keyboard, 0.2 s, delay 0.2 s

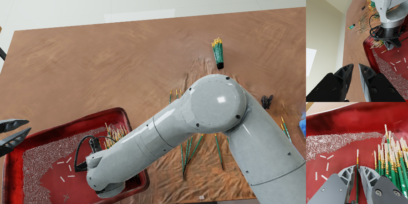R -205 732 199, -37 85 39, 90 21 39, 14. L -326 471 209, 46 56 69, 4 77 -64, 13. Camera 751, 0 86 51, 100 0 0

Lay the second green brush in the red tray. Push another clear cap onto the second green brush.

R> d6 r21 w5 e2 l1 x1
